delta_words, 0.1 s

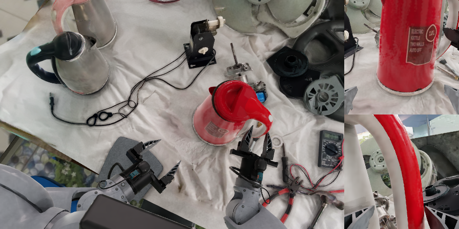R 264 812 216, 28 -8 96, 95 16 -27, 45. L -12 785 144, 68 35 64, 69 0 -73, 82. Camera 942, 0 95 31, 100 0 0

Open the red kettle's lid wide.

R right 3 away 1 tipaway 0 open 1 L right 0 open 1
